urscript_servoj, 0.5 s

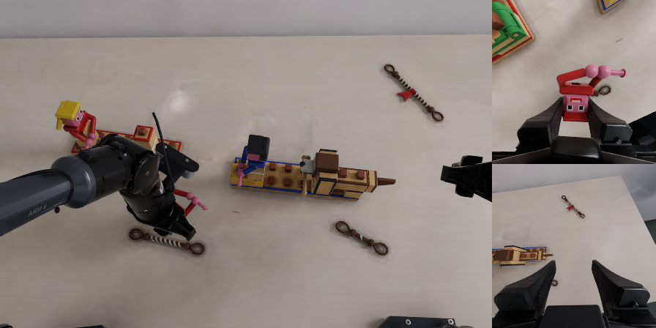R joints -16 52 -40 -3 48 4, 233 -345 207, 56 -10 -82, -18 -98 0, 64. L joints -34 99 -49 -4 46 8, 226 152 55, 0 -1 -100, -61 -79 1, 38. Camera -4 8 698, 47 -1 -88, -2 -100 0
servoj([-0.2755, 0.9062, -0.6982, -0.0510, 0.8442, 0.0712]) # right
rq_move(91) # right
servoj([-0.5882, 1.7204, -0.8493, -0.0690, 0.8074, 0.1338]) # left
rq_move(158) # left

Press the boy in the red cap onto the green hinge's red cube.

rq_move(90) # right
servoj([-0.9247, 1.7375, -0.9540, -0.0609, 0.8729, -0.3408]) # left
rq_move(255) # left
